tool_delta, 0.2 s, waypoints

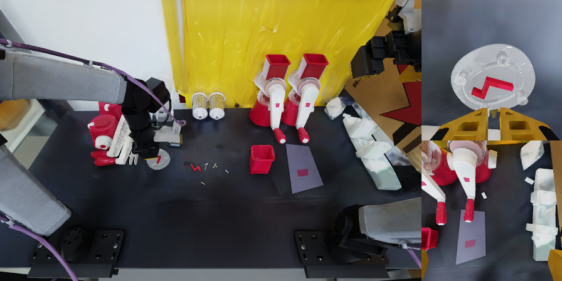R 363 228 362, 2 90 43, 100 0 -4, 93. L -176 488 339, 0 100 1, 17 0 -99, 5. Camera 526, 1 78 63, 100 -1 0

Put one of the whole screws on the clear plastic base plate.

R500500500 L501503513499499500496
